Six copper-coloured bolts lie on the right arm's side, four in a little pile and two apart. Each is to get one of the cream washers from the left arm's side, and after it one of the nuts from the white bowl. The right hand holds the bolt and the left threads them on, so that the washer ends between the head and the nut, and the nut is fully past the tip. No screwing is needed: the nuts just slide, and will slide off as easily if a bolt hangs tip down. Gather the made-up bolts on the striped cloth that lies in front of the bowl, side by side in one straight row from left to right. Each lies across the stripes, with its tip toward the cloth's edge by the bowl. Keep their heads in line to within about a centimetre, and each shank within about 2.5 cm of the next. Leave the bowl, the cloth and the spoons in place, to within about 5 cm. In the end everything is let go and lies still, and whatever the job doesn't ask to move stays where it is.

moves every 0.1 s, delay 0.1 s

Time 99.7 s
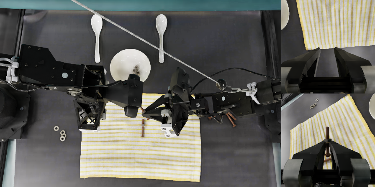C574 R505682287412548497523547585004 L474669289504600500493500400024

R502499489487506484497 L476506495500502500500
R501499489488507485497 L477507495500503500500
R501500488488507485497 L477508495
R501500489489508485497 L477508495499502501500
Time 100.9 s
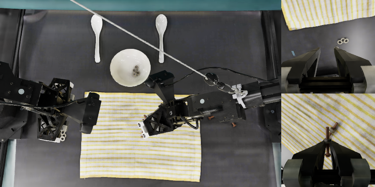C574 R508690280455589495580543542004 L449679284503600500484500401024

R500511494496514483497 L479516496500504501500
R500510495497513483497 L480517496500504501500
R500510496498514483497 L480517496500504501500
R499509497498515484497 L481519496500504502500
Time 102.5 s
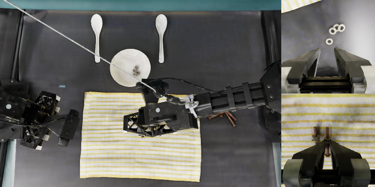C574 R509700279499600499600501496004 L435695281502600499472500404024

L496509501
R499498497 L497506501
R498497498 L497504501
R499497497 L496504501
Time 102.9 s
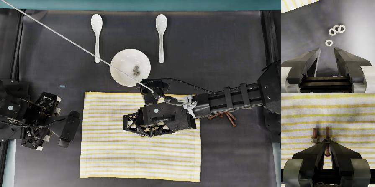C574 R509701279500600500600500495004 L434697281502600499472500404024

R500498498 L497504501
L497504501
L497503501
hold
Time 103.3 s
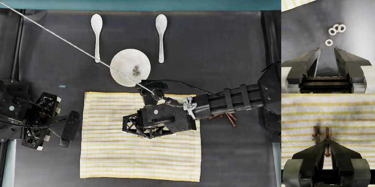C574 R509700278501600500600499495004 L434697281501600500472500404024

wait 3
R500503500
R499504500
R500505501
R500504500
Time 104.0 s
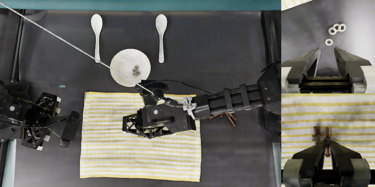C574 R509701278501600500600499495004 L434698281500600500472500404024

R501503500500500500514
R501502500500500500506
R501502500
R502502500
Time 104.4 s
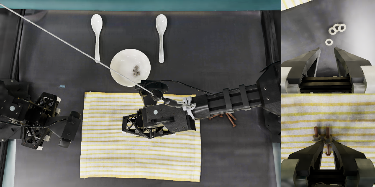C574 R509701278500600500600500495010 L433698281500600500472500404024

R502502500
R502502500
R501502500
R502494500499500500500
R501486501499500502500
R500474502499501503500
R497459504500501504500
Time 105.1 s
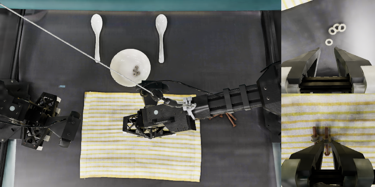C574 R509701278500600500600500495010 L433698281500600500472500404024

R509459508500506503509
R520463511500512502509
R528470511500517501505
R532477511500519501500
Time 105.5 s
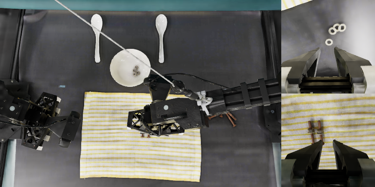C574 R514691279499600500599501486017 L433698281500600500472500404024

R534483511500520501500
R535487512499521501500
R536490512499521501500
R536492512499521501500
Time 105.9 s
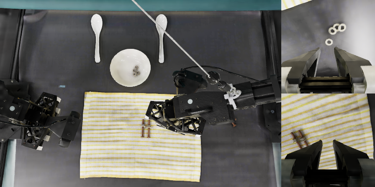C574 R528686281500600500591500459018 L433698281500600500472500404024

R537495511500521501500
R538498511500522500500
R538500512500522500500
R538502513500522500500
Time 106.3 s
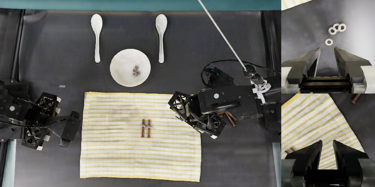C574 R540686283499600500579500439018 L433698281500600500472500404024

R538504513500522500500
R536506512500520499500
R524505509500514499500
R520507508500512499500
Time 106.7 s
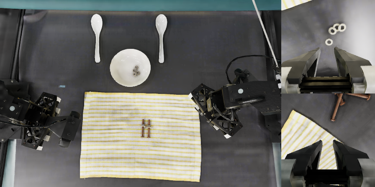C574 R552687286499600500562500421018 L433698281500600500472500404024

R519508507500512499500
R519509507500512499500
R516507507500510500500
R512506506500507500500
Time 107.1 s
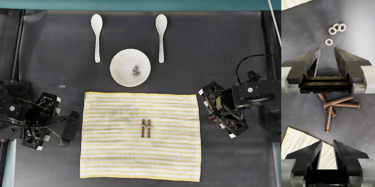C574 R558689287499600500551500414018 L433698281500600500472500404024

R508507505500506499500
R507508504500507499500
R507509504500507499500
R506508504500506499500
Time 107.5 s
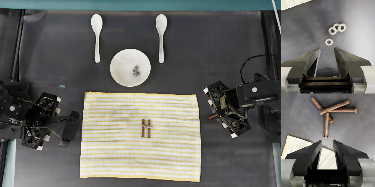C574 R560691288499600500545500410018 L433698281500600500472500404024

R507509504500506498500
R506508504500506498500
R505507504500504498500
R505506504500502498500
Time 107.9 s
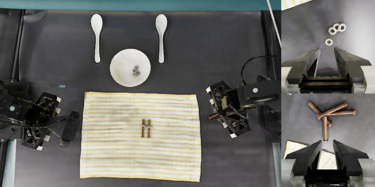C574 R561693288498600500540501408018 L433698281500600500472500404024

R504505504
R504504503
R504504503
R503504503
R502503502
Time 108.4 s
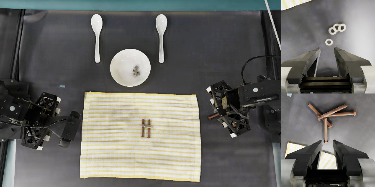C574 R562693289499600500539500408018 L433698281500600500472500404024

R502502502
R502502500
hold
hold
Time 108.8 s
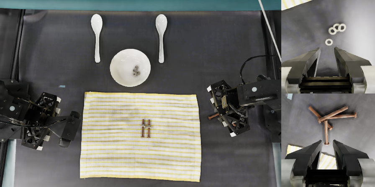C574 R562694289500600500538500407018 L433698281500600500472500404024

hold
R501505501500500499494 L501501498
R502511502500500498494 L501503497500501500500
R502513503 L501505497
R501513503 L500507497
R500511502 L500507498
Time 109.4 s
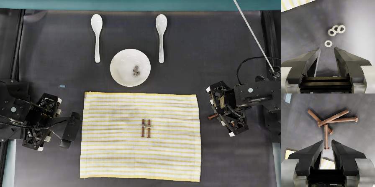C574 R563697290502600500538499407012 L434699281501600500472500404024

R500511501 L499507499
R500507500 L499505499
R500507500 L499506499
R500507500 L499508499
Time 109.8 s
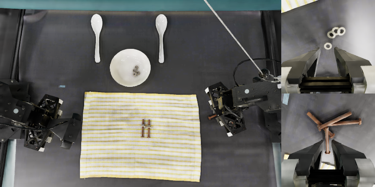C574 R563701290502600500538499407012 L434701281501600500472500404024

R500506500 L499507499
R499503500499499502500 L499507499
R498502500 L498507500
R498501501 L499505500
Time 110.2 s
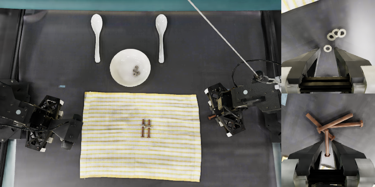C574 R563702290501600500538499408012 L434703281501600500472500404024

L499503500
hold
L499502500
L498502500
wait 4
R500500500500500501488 L500501499500501500475
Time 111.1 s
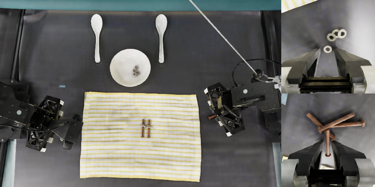C574 R562703290500600499539499408012 L434703281501600500472500404024

R500500500500500500488 L499501500500501500475
L499501500500501500486
L499501500500501500486
L499501500500501501486
R496493500500500502497 L503494499500501499490
R491486499500500504497 L508487497499500497490
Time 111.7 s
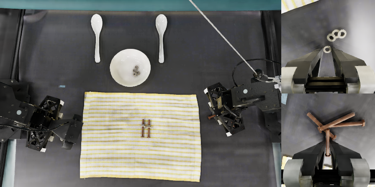C574 R562703290500600499539499408004 L434703281501600500471500404014

R492477499500500503497 L509481499
R492470499 L511475500499498497490
R494467500 L511474501499497498490
R495467500 L513474502499497498490
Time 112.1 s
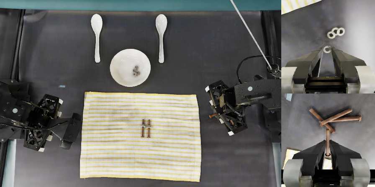C574 R562696290500600499539499408004 L435698280501600500472500404014

R494477500501481503497 L513476502500497499490
R494487500501461503497 L513478502
R494493500501450503497 L514479502500497499490
R494494500501449503497 L516479503500497499490
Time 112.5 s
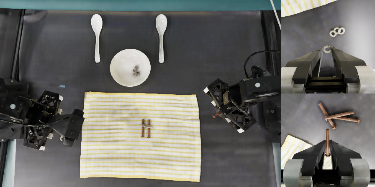C574 R562691290499600499566500425004 L437692281500600500474500403014

R494494500501449502497 L517479504500497499490
R493494500501449502497 L518479504500497498490
R493494500501449503497 L520481504500496498490
R494496500501448503497 L520481504500496498490
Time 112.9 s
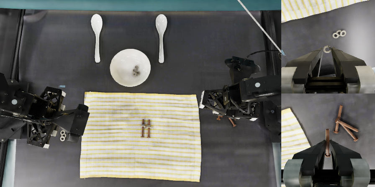C574 R563690290500600499598500482004 L442686282501600500478500403014

R493496500501448503497 L521482505500496499490
R494496500501448502497 L522482504499496499490
R494496500501449502497 L523482505500497498490
R493496500501449502497 L522482505500497498490
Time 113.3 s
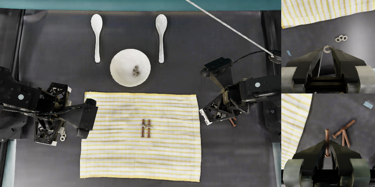C574 R563690290500600499583500556004 L448681283500600500482500402014

R493490500502465507497 L522482505500497498490
R493485499501483512497 L523482505500497498490
R486475500501491517497 L523483505500497498490
R480469500501491520497 L524483505500497498490
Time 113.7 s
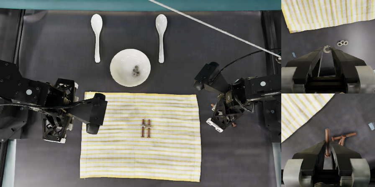C574 R562687291493600500561504579004 L454677284501600500485500401014

R471470501502491521497 L524483506500497498490
R464474501502492522497 L524483506500497498490
R458478502503492522497 L524483506500497498490
R454480503504492523497 L524484506500497498490
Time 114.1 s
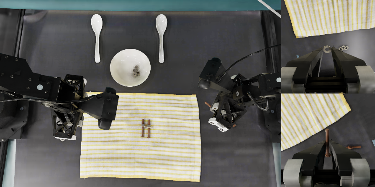C574 R553680291471596500550515585004 L460674286501600500488500401014

R450482502504492524497 L524484506500497498490
R449486502504492524497 L525484506500497497490
R448488502505493524497 L525484506500498497490
R448488502505494524497 L524484506500498497490
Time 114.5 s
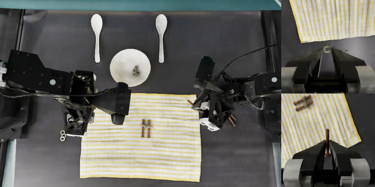C574 R539677292448586500536521591004 L468671287501600500491500400014

R449491502506494523497 L525484507500498497490
R449491502507494524497 L525485507500497497490
R449492502507494524497 L525485507500498497490
R448491502507494525497 L525486507500498498490
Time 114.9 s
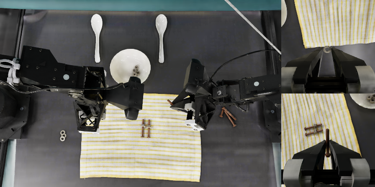C574 R523677293429570502523521595004 L475668288501600500493500400014

R449493501508494525497 L526486508500498497490
R452493501508495523497 L525487507500498497490
R465492501505497517497 L518488505500499497490
R470492501505498518497 L518488505500499497490
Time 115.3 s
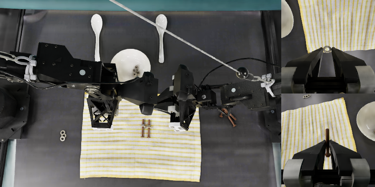C574 R509679293414552502511516598004 L482667290501600500495500400014

R472492501506497520497 L521488506500498497490
R477490501505498516497 L517489505500498497490
R482490500505498516497 L516490506500498497490
R484490500506498516497 L517490505500499497490
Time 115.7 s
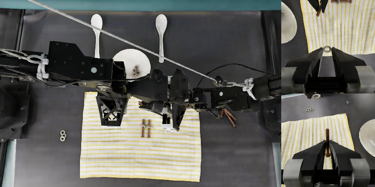C574 R502680293407537502506511599004 L487667291501600500496500400014

R485489500506499517497 L517491505500499497490
R488488501503500512497 L512490504500499497490
R490488500502500510497 L511490504500499496490
R492490499502499509497 L510491505500499497490
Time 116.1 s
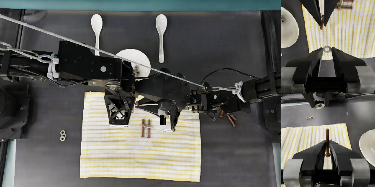C574 R499680294403525502504505600004 L491667292501600500497500400014

R492489499503499510497 L511492504500499497490
R491488499503499510497 L512492504500499497490
R491489499502499509497 L512492504500499496490
R492488500502500508497 L510491504500499496490
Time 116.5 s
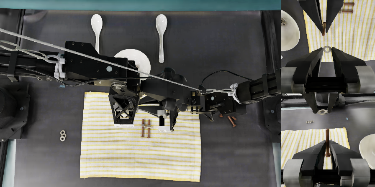C574 R498680294402518502502502600004 L493668292501600500498500400014

R494488500501500506497 L507489504500499497490
R495489500500500505497 L506488504500499497490
R495489499500500504497 L504488503500500497490
R495489499500500504497 L504489503500500497490
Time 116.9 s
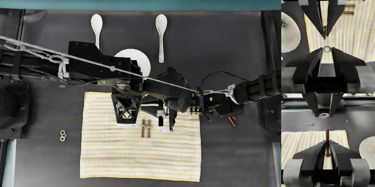C574 R497679294401515502502501600004 L494669292501600500498500400014

R497492499 L504488502500500496490
R498494499 L503490502500499497490
R498495499 L502492502
R499496498 L501492501
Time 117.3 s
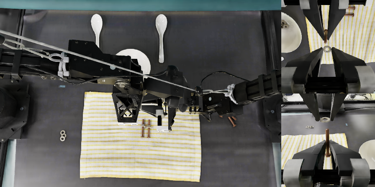C574 R496678294401513502503501600004 L495668293503600500499500400014

R499497499 L500494500
R500498500 L500496500
R500498499
R500498499
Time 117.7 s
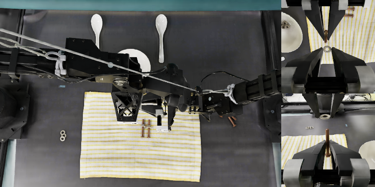C574 R496678294401513503503501600004 L495666293504600500499500400014

R500498499
R500498500
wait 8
L502503501
L504505501
L505508502
L505509502
